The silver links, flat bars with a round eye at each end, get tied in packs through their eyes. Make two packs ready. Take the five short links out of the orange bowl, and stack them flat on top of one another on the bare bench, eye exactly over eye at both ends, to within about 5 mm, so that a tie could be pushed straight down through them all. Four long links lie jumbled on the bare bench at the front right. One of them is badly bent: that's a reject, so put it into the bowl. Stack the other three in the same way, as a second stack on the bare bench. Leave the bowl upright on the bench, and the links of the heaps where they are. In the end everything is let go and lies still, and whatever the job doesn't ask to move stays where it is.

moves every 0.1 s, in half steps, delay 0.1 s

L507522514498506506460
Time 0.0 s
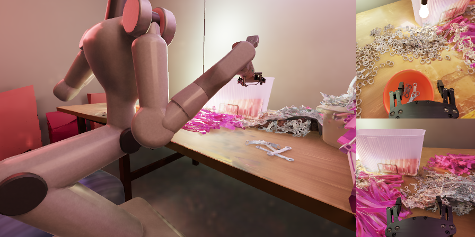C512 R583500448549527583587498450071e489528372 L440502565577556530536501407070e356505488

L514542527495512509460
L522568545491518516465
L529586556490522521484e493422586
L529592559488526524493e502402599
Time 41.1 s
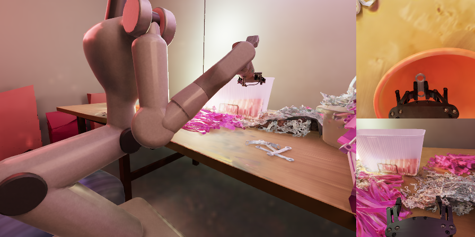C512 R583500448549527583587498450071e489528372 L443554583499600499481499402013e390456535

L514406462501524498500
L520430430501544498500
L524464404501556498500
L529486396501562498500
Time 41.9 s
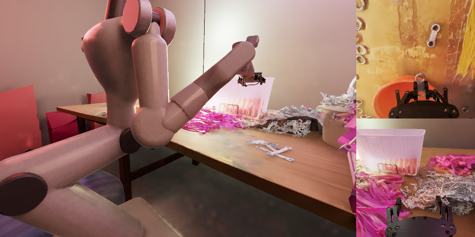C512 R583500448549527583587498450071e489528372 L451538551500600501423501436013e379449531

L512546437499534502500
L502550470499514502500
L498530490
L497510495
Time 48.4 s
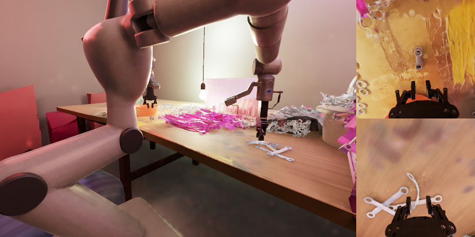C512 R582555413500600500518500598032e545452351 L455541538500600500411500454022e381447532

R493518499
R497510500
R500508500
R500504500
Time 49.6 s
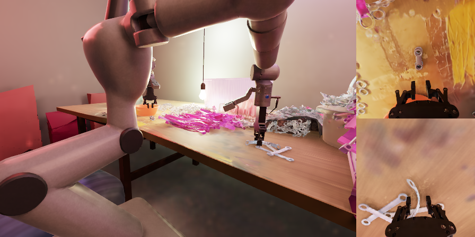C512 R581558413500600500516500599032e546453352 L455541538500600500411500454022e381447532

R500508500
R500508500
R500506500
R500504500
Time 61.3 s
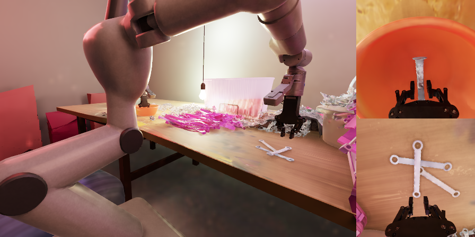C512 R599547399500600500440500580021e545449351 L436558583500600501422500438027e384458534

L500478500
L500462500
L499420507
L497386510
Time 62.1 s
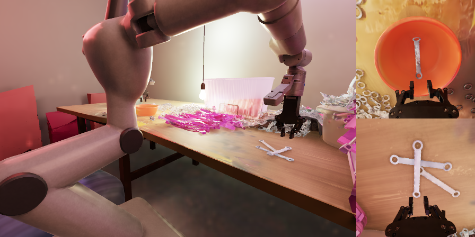C512 R599547399500600500440500580021e545449351 L435534585500600500422500438028e379452532

Le503490500
hold
hold
hold
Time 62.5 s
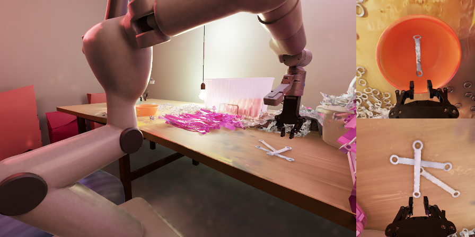C512 R599547399500600500440500580021e545450351 L435534585500600501422500438028e379451531

hold
hold
R489520491500506500500
R479542485500512500500
R477552481499508502500
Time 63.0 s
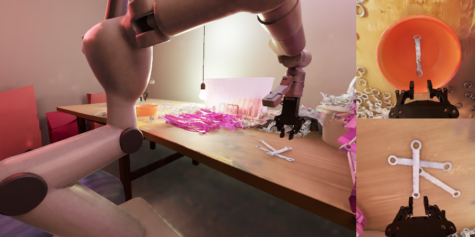C512 R599549399500600500443500582021e545450351 L435534585500600501422500438028e379451531

R483550486499504502500
R492534491
R494520495e502516501
R500512497e501516498
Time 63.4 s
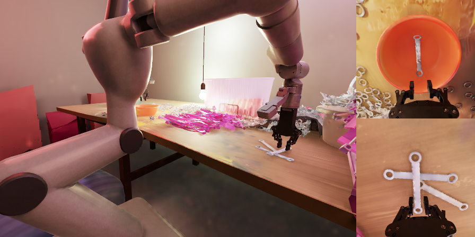C512 R597557398500600500445500584021e545452350 L435534585500600501422500438028e379451531

R497510495
R498506493
R498502496
R498502496
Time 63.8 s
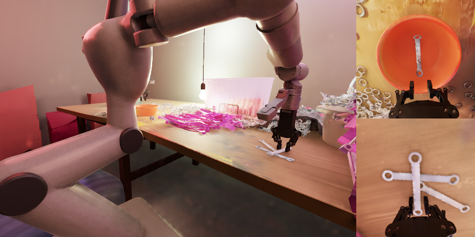C512 R596559397500600500446500584021e545453350 L435534585500600501422500438028e379451531

R498502496
R498500496
hold
R498502499
R500504500
R500506500
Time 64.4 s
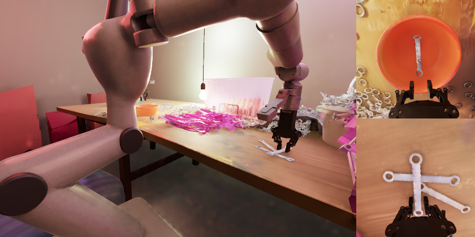C512 R596559397500600500446500584021e545453350 L435534585500600501422500438028e379451531

R502506501
R502506501
R502506501
R500506500
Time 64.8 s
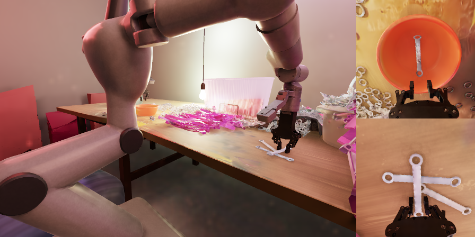C512 R596560397500600500446500584021e545454350 L435534585500600501422500438028e379451531

R500506500
R500506500
R500500500
hold
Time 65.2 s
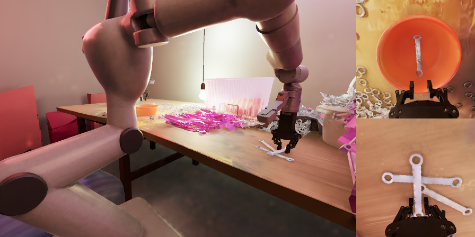C512 R596560397500600500445500584021e545454350 L435534585500600501422500438028e379451531

R500498500
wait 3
R500502500500500500495
R500504500500500500495
R500504500500500500490
R500504500500500500491
R502480501500500500493
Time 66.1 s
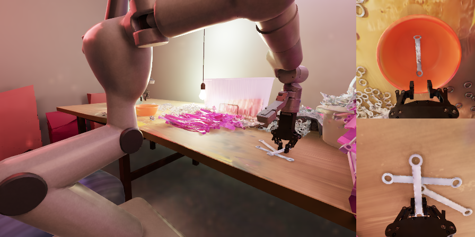C512 R596561397500600500446500584014e545454350 L435534585500600501422500438028e379451531

R502458501500500500493
R479438516501526498495
R453430528503550497495
R430456535500568497505e471506454
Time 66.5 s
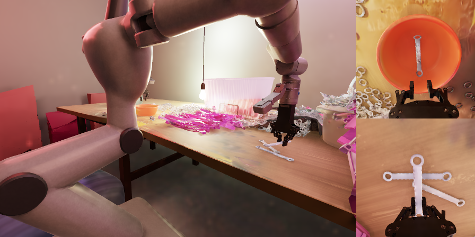C512 R592551399500600500460501592013e542453346 L435534585500600501422500438028e379451531

R418484538501578498500
R412504535500574500500
R419508533500572500500
R419510536500570500500
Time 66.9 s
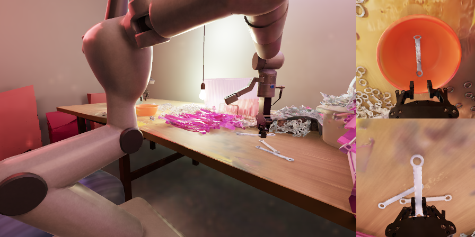C512 R578549405502600499512501599013e539454341 L435534585500600501422500438028e379451531

R420510535500572500500
R435508526500554500500
R455506519498534499500
R478502510498516499500
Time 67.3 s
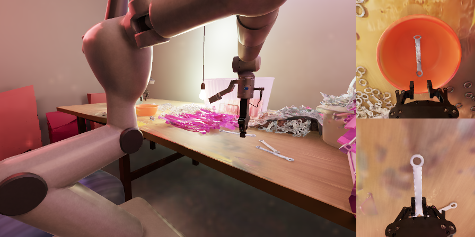C512 R564551411502600498555500583013e539454341 L435534585500600501422500438028e379451531

R492500506
hold
hold
hold
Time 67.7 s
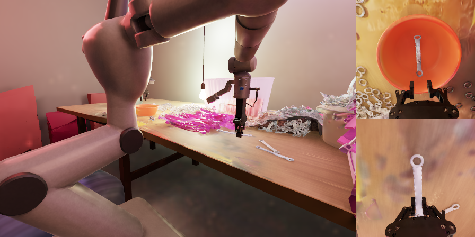C512 R562551412502600498559501581013e539454341 L435534585500600501422500438028e379451531

hold
R480506502
R461512503
R446518501
R442522500498500499500
R457528498
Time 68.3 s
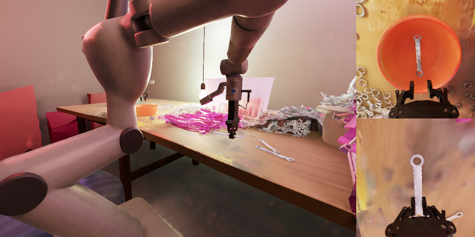C512 R553554413503600498559500581013e540455342 L435534585500600501422500438028e379451531

R476534498
R490528497
R495518496
R500510497
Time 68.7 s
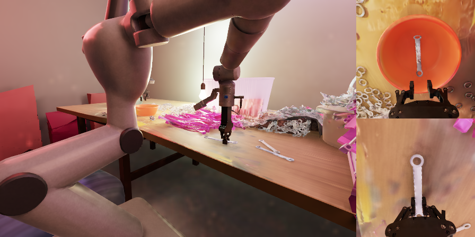C512 R549559413503600498558500581013e541455343 L435534585500600501422500438028e379451531

R501508498
R503504497
R503502497
hold
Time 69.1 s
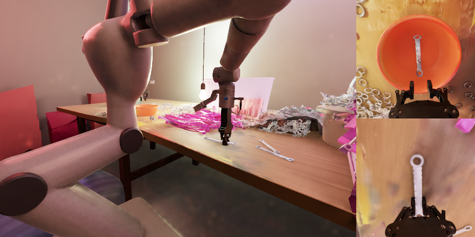C512 R549560413503600498559500581013e541455344 L435534585500600501422500438028e379451531

hold
R500500497498502499514
R500498497500500500510
R500496500500500500506
R500494500
